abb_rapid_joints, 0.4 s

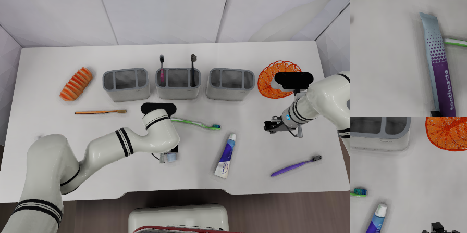R joints 36 92 -98 -77 -131 -100 203, 342 -297 112, 1 1 -100, 0 -100 -1, 0. L joints -60 -115 134 64 128 79 -243, 292 49 30, 0 0 -100, -1 -100 0, 0. Camera 151 21 877, 30 -1 -95, -2 -100 1
T_ROB_R: MoveAbsJ [35.9,91.6,-97.7,-77.5,-131.5,-100.4,203.3], vmax, fine, tool0;
T_ROB_R: g_MoveTo 0.0;
T_ROB_L: MoveAbsJ [-59.9,-115.1,134.3,64.3,127.7,79.0,-242.6], vmax, fine, tool0;
T_ROB_L: g_MoveTo 0.0;

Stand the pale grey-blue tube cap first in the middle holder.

T_ROB_L: MoveAbsJ [-64.7,-114.2,129.8,60.3,125.1,81.1,-242.5], vmax, fine, tool0;
T_ROB_L: g_MoveTo 43.2;
